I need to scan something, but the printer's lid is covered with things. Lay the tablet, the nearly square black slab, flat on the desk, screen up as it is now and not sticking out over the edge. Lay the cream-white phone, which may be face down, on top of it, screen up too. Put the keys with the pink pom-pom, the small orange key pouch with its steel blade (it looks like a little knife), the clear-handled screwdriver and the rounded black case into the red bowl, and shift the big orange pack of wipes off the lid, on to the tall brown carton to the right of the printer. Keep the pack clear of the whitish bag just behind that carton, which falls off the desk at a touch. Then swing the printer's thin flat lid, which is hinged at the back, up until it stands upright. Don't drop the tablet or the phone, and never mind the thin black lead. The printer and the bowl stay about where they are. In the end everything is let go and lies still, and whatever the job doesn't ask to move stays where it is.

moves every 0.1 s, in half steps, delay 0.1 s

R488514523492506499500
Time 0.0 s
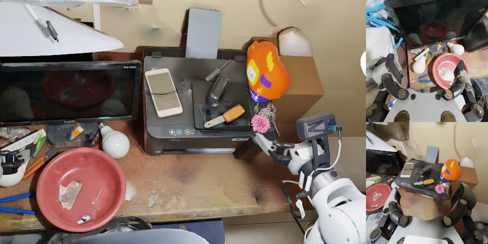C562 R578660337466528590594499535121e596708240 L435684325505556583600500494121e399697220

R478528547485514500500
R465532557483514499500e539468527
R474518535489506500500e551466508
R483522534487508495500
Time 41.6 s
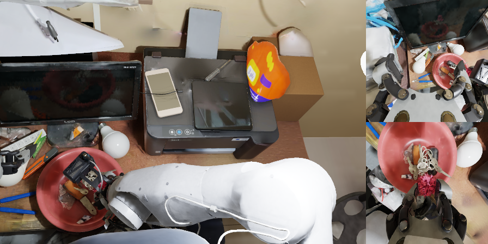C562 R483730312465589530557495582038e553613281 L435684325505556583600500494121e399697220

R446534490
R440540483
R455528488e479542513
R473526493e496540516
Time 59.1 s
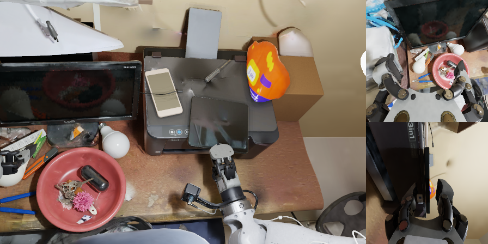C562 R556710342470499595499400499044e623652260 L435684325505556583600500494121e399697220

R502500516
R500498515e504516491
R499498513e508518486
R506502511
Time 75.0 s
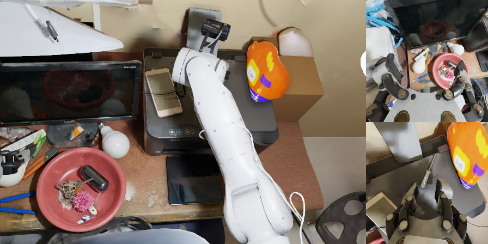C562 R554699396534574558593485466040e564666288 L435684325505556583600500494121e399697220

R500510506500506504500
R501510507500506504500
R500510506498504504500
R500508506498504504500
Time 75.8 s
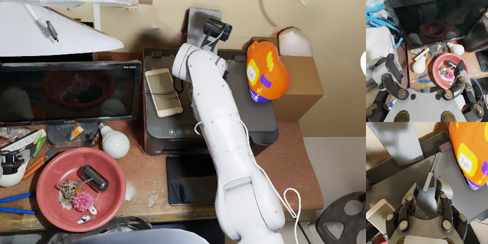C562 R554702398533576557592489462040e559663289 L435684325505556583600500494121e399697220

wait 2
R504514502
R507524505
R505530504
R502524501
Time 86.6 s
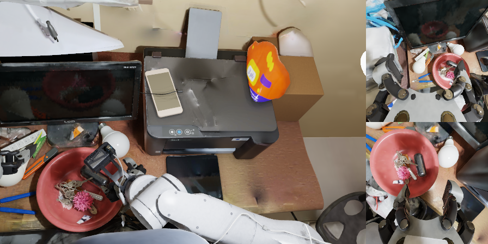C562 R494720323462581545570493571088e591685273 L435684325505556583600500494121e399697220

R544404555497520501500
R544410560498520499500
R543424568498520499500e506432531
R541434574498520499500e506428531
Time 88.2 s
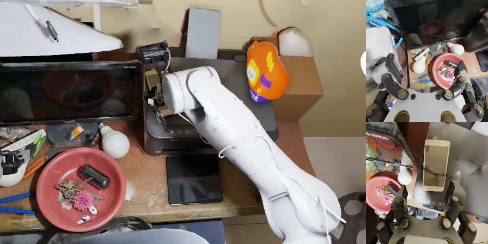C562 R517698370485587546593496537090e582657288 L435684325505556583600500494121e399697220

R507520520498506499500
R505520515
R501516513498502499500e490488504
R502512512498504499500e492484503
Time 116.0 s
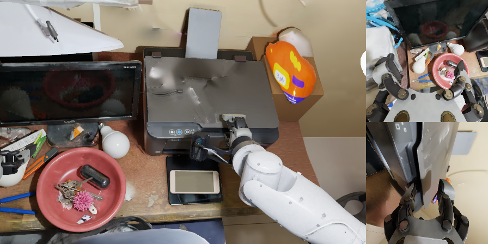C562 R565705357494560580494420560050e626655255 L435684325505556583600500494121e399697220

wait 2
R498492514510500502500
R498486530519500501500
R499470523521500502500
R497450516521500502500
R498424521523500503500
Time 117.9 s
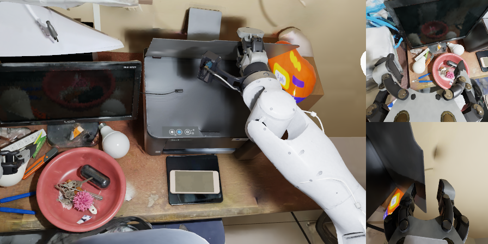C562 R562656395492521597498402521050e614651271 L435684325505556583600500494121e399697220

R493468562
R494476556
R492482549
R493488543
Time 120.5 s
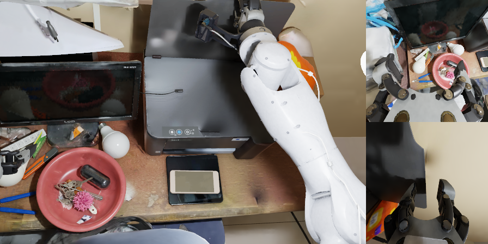C562 R560649412492521598498402521050e599647281 L435684325505556583600500494121e399697220

R509498469
R504500476
R503500473
R503498473
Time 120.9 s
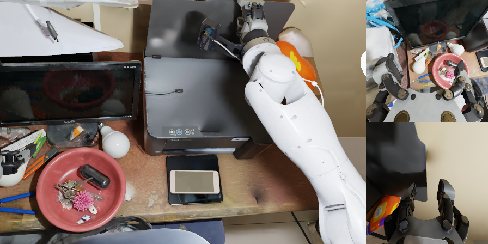C562 R560649406492521598498402520050e606648278 L435684325505556583600500494121e399697220

R505498478
R505500483
R504500484
R504500486
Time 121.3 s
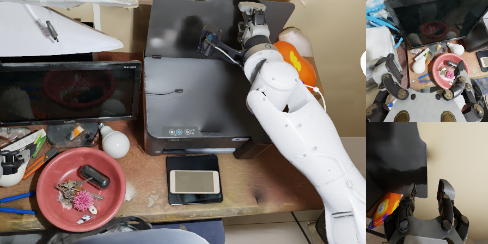C562 R561648402492521598498402520050e609648276 L435684325505556583600500494121e399697220

R503500488
R503500488
R503500488
R503500493
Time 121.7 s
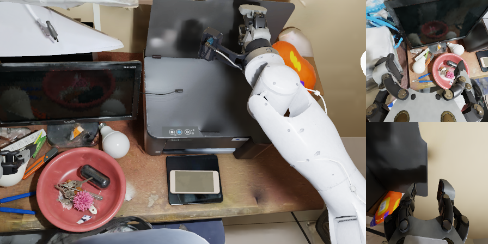C562 R561648400492521598498402520050e610648274 L435684325505556583600500494121e399697220

R503500497
hold
hold
hold
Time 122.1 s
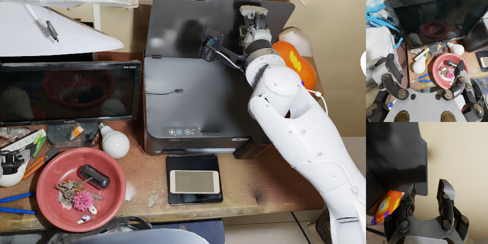C562 R561648400492521598498402520050e610648274 L435684325505556583600500494121e399697220

hold
hold
hold
hold
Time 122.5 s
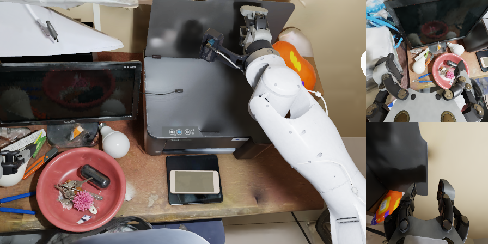C562 R561648400492521598498402521050e611648274 L435684325505556583600500494121e399697220

hold
hold
hold
hold
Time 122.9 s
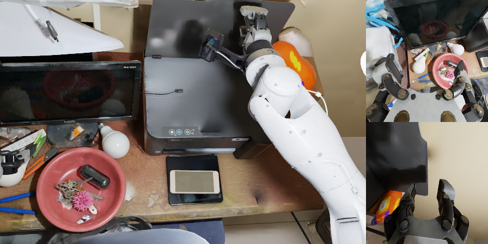C562 R561648400492521598498402521050e611648274 L435684325505556583600500494121e399697220

hold
hold
hold
hold
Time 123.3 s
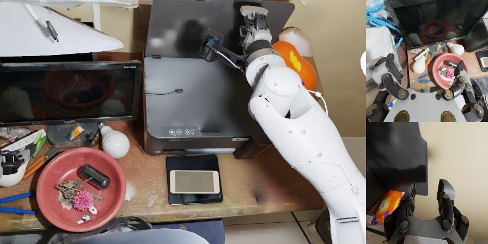C562 R561648400492521598498402521050e611648274 L435684325505556583600500494121e399697220

done
